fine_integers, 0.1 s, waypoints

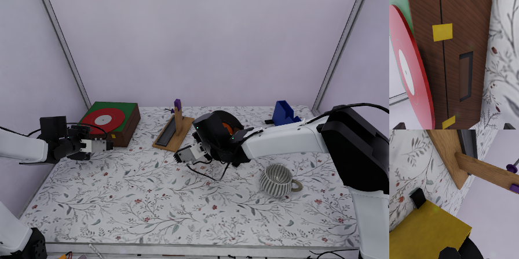R 399 -9 131, 83 24 -51, 37 45 81, 46. L 423 418 93, 82 -5 -57, -56 6 -82, 75. Camera -166 -6 654, 76 3 -65, 3 -100 -2
39862,-901,13055,10264,19938,8725,4630,42303,41783,9324,-15686,17115,-8801,7504

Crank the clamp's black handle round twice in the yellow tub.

40657,-680,12255,10311,19896,8564,4728,42103,41777,11524,-14103,15278,-10721,7045
